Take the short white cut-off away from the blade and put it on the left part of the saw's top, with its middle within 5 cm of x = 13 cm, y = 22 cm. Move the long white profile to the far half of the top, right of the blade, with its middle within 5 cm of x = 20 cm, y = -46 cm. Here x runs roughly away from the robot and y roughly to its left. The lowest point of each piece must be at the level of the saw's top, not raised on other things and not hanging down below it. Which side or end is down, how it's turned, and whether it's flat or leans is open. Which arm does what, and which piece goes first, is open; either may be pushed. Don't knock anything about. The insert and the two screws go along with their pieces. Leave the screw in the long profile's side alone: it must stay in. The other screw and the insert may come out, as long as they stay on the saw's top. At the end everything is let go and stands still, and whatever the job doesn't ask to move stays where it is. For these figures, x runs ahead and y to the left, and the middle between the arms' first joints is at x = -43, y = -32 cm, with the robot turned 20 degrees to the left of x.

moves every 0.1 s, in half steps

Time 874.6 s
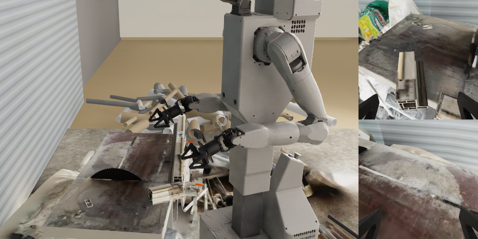C519 R462680754413539468465500594089e612667805 L504679638413537467465502594089e650667699

R515502495508486495481 L493502495502500494481
R527502491514474490481 L488508493507498488481
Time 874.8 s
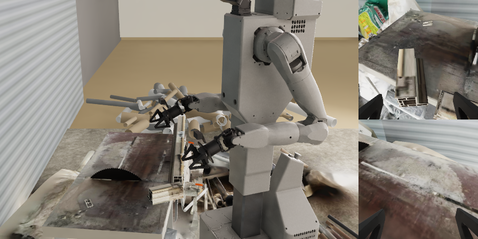C519 R464681753417542464460499592075e611666808 L504681638415541468465502594074e649667699

R534502493519466490490 L481504489507498486491
R534502493519468490500 L479500488507498488500
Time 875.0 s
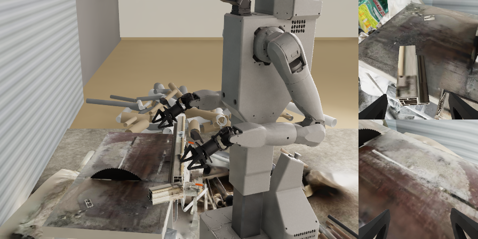C519 R467682753423548458450495586069e609665816 L502681636418547468464501593070e646669698

R532502493521468489500 L481502489505498487500
R534502489519466488500 L481506489505498487500e467514473
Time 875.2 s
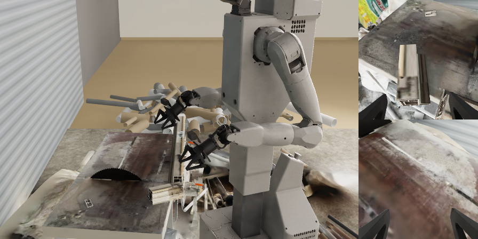C519 R471683752430554453440492580069e606663825 L501681635420551468463501593070e642670696

R533500491519466490500 L481504489507498488500e466514470
R530500494519468490500 L481506489507500488500
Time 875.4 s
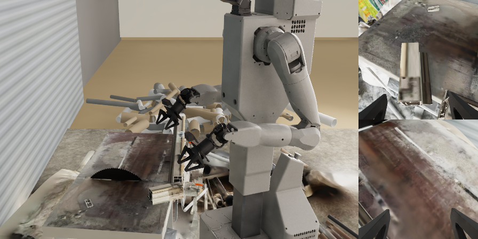C519 R475683751439560449431490572069e601661833 L499682634423556469463501593070e639672694

R533502491519466490500 L481504489505498487500
R532502493519466490500 L480506491506498485500
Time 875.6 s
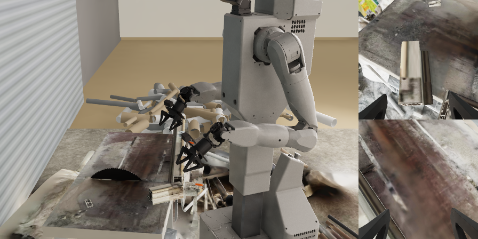C519 R480685750448566446423490563069e596658841 L498682633427561469462501592070e635673692

R530500494521468491500 L478506490507498486500
R528498493521468491500 L478504490507498488500
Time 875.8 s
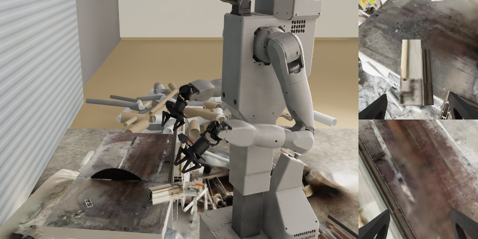C519 R484685749457572446416490553069e589655848 L496682631430564470460499592070e632674688

R529498491519466490500 L481506487505500487500
R525498494518466492500 L484510486505502481500e516468271
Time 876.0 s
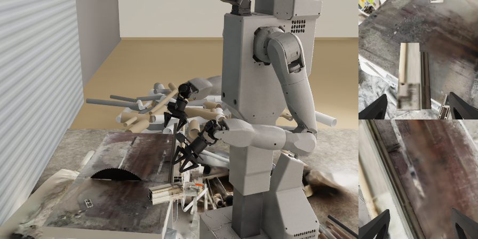C519 R488686748467577445410491542069e582652854 L494682631430566471460498592070e632674679

R525498496520468492500 L486514476505500476500e500456263
R525498496521468491500 L481514476506500472500e481450274
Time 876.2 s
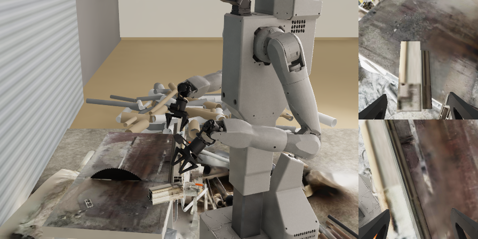C519 R492687747477582447405493531069e573648859 L493683631433568472460498592070e633672668

R510494497512480496500 L487512478505500476500e481450301
R500492500509484499500 L489514472505498476500e473456337
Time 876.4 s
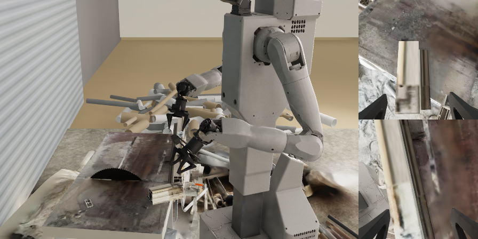C519 R493686747482584449403493524069e566646862 L492683631436572474460498592070e631670657

R512498496510482495500 L491514471505498476500e468458362
R523502496512480491500e425462526 L489508472503498480500e467464392
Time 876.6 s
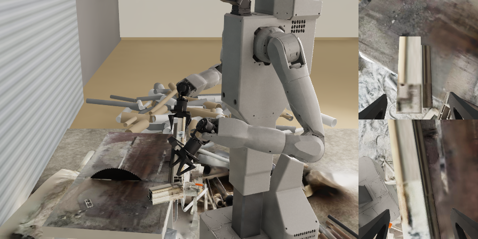C519 R497687746489586451401497516069e562643864 L492685629442577475459498591070e629667646

R496492500506490500500e435464525 L489500477500500489500e479470424
R489492507508492501500 L491498484497500497500
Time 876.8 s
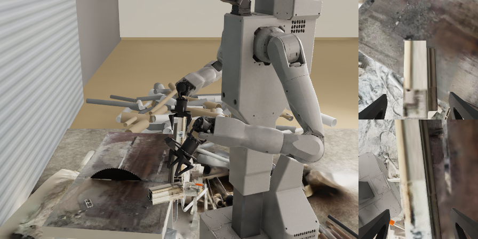C519 R497687746491587452401497513069e555639866 L490683626443578474459501591070e626664639

R500496500509488499500 L493504495501498496500
R508496501510484495500 L496512505505500493500e487484465
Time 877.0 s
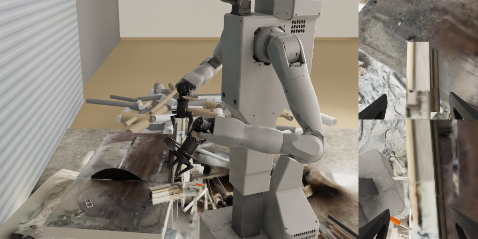C519 R501688745496588454400500508069e548635869 L490684626445580475458500591070e626664638

R492490504510488502500e406436519 L492510504505500493500e486476450
R492490504509486499500e413442511 L492500486500500494500
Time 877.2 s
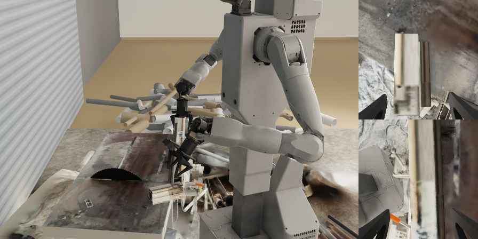C519 R501687745498590456400500505069e541630870 L490686628447582478460499592070e624662634

R492492504506490500500e443462505 L494494475
R489492502504496501500e468478501 L498502495e497492486
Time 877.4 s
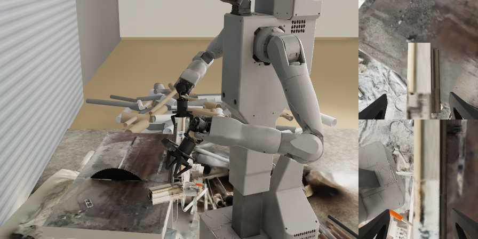C519 R501687745500590457400500502069e536627870 L489684625447581475458500591070e623661632

R485492501 L500508506e500492487
R491496501 L501508503
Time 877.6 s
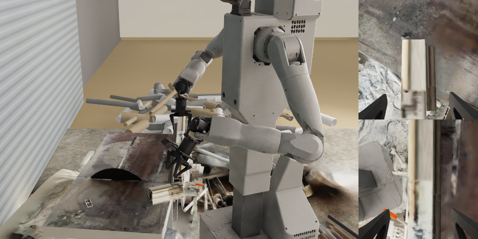C519 R499686745498590457400499502069e535626870 L489685627448582477459500591070e623661631

L501504498
L501504498
L500504500
L500504500
L501504498
L501504498
L500504500
L500504500
L500504500
L500504500
L500504500
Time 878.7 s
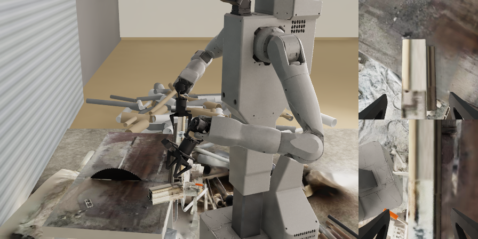C519 R499686745499590457400499502069e535626870 L489685626448582477459500591070e623661631

hold
R497522480
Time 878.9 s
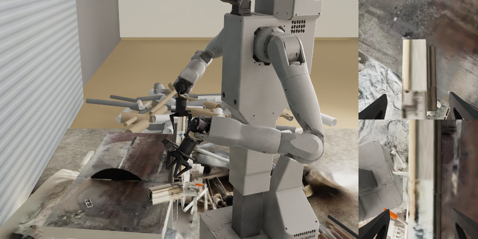C519 R500687745499591458400500502069e534627870 L489685626448582477459500591070e623661631

R495546462
R486546452
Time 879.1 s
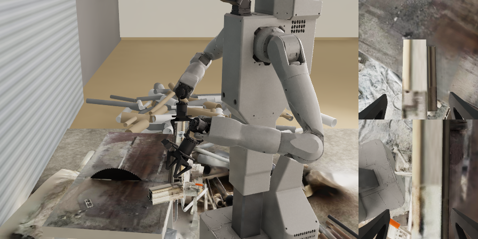C519 R501693742501591459400501501069e533630867 L489685626448582476459500591070e623661631

R485548465
R490560486e494518483
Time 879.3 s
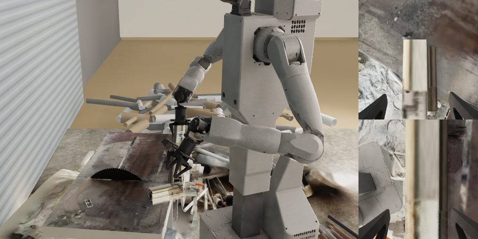C519 R499698739499591458400500502069e533634864 L489685626448582476459500591070e623660631

R494556498499502502486e494506493
R498538499501502498486
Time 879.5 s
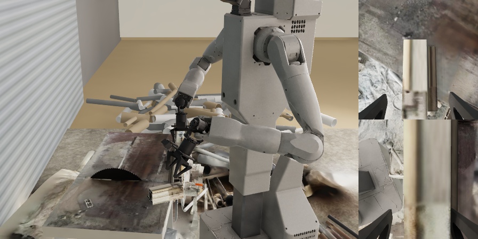C519 R500705740500592460400501503059e533634863 L489685626448582476459500591070e623660631

R491512497499500502460
R493500491497500503460
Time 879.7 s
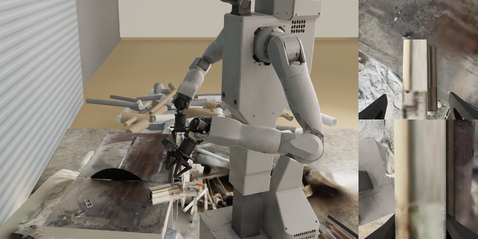C519 R499706741499592460400501503042e533634863 L489685626448582476459500591070e623660631

R498498493497500501460
R498498493497500501460
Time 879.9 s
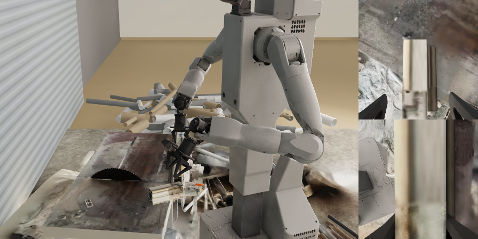C519 R499706741499592460400501503042e532634863 L489685626448582476459500591070e623660631

R490484486497500501460e480492497
R483468481e470490493
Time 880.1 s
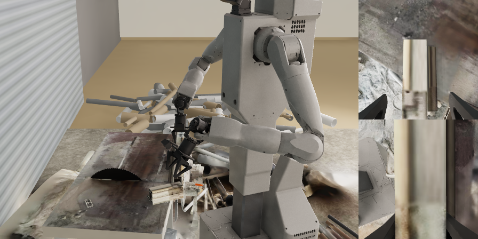C519 R499706740499592460400501503042e531634863 L489685626448582476459500591070e623660631

R473450480
R472434477
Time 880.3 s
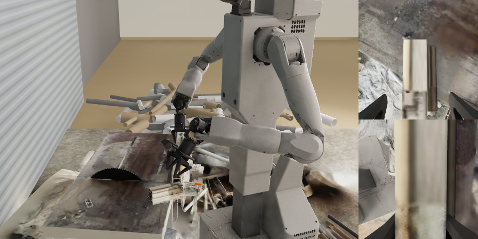C519 R499705741502593463400503504042e529633863 L489685626448582476459500591070e623660631

R474412473493498506490
R479396471489496507490
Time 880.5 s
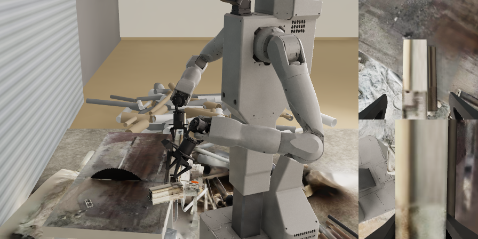C519 R497701740501593463400503505042e527631863 L489685626448582476459500591070e623660631

R484414473489496507490
R482442479491498507490
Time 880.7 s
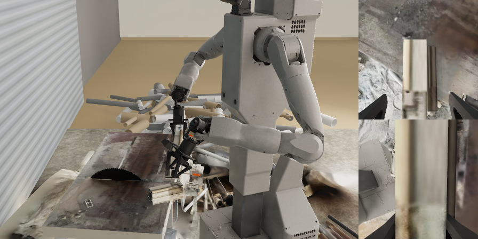C519 R497695740501592461400503504042e523627864 L489685626448582476459500591070e623660631

R485466482493498506490
R494472483495498502490
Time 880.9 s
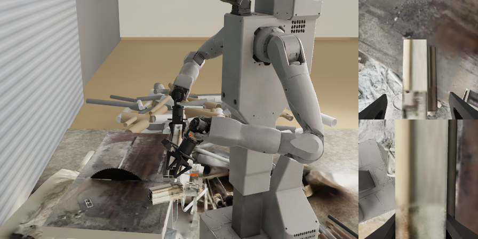C519 R496695740500592462400502504042e523626864 L489685626448582476459500591070e623660631

R496470482494498504490
R491466479493498506490
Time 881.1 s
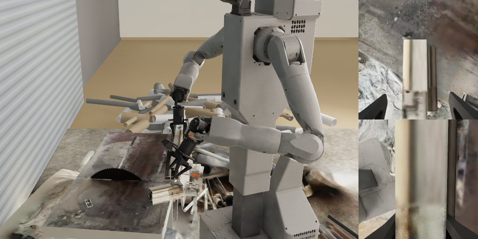C519 R497696740501593462400503504042e522626864 L489685626448582476459500591070e623660631

R487466478493498506490
R489466479492498505490
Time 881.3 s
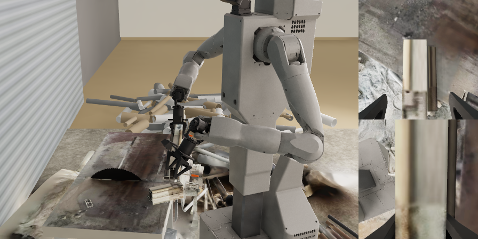C519 R496696740500593462400502504042e522626864 L489685626448582476459500591070e623660631

R491466479492498504490e499504497
R491468479492498504490e501506496
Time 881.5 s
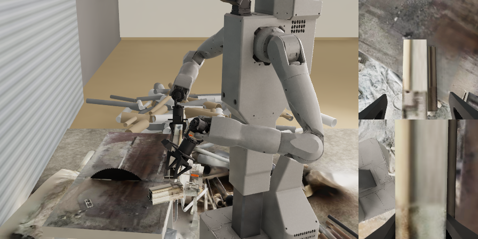C519 R496695740500593462400502504042e522626864 L489685626448582476459500591070e623660631

R491468478492498504490
R496470477492498504490
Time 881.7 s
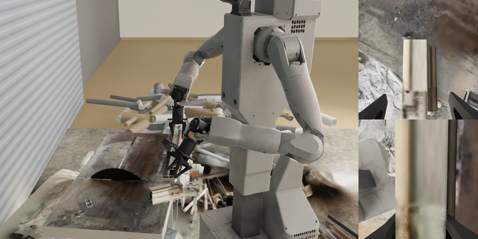C519 R496695740500593462400502504042e522626864 L489685626448582476459500591070e623660631

R495470479492498504490
R493470478494498504490
R482468496492496504490 L485522488
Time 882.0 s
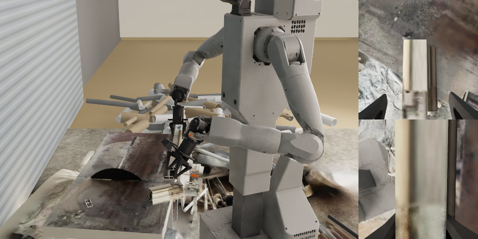C519 R497696741501593462400503504042e522625865 L488686626448582476459500591070e623660631

R468464512492494504490e491462520 L468546476
R457462514491496507490 L468546471e476474455
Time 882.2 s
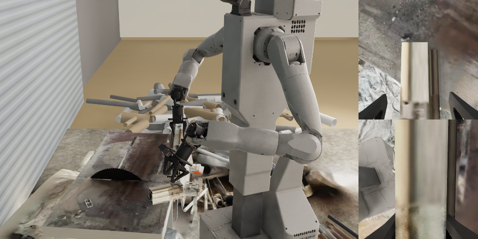C519 R496695744504593462400505502042e522622866 L485692624448582477458500591070e621659629

R440466523492496510490 L483542481e488470451
R437466528490494509490 L495538485
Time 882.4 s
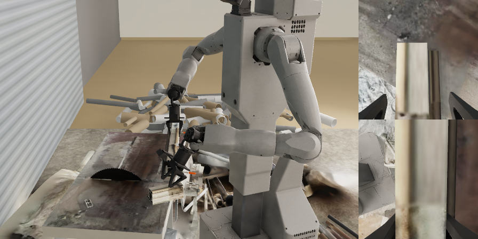C519 R491696748502593463400503502042e522618869 L484695623448582477459500591070e620657625

R444462524489492507490 L499538485
R439464527493492508490 L501538498500500500486
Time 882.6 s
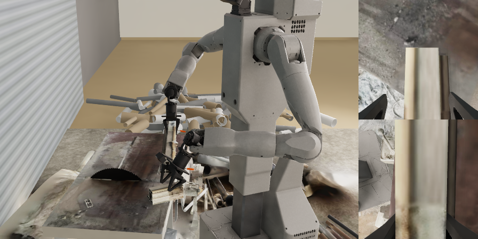C519 R487695753503593462400503500042e521613871 L483699621447581475458501591067e620656624

R432468528493492506490 L502532507503502499486e500488483
R434466518491494507490 L501522503500500500493e498484478
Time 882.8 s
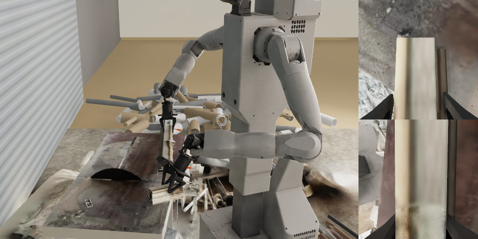C519 R482695758504593463400503498042e521610873 L484703624448582477459500591055e620656623

R431464515491492507490 L501512496500500500460
R430466517492490505490 L495496490499498502460
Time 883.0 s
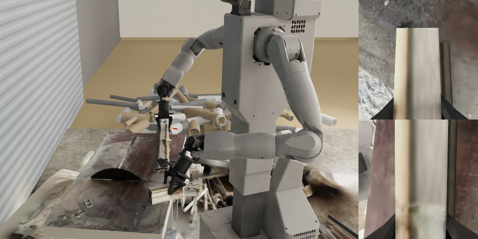C519 R477695762505593463400504496042e521608873 L485705623449582476459501591041e620655622

R433466509492492505490 L495494496501500503460
R424466508491494507490 L496496499500500500460e497488486
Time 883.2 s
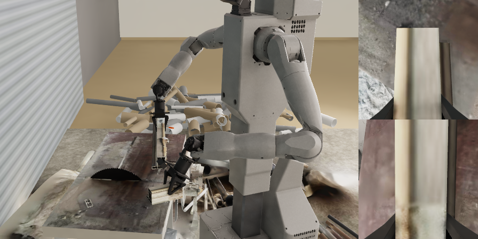C519 R472696765505593463400503494042e520607873 L484705623448582476459500591041e620654621

R421466507492492505490 L498498499500500500460e495488483
R429464502492492505490 L496494494
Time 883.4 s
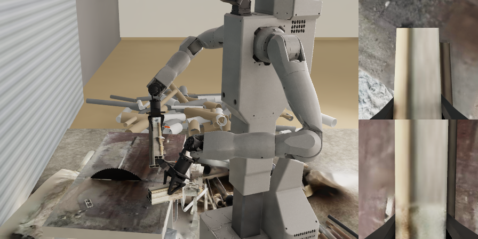C519 R466696769507593463400504492042e519606873 L484705623449582476459501591041e619653620

R422462497491494507490 L483496487
R417464495489492507490 L469492480
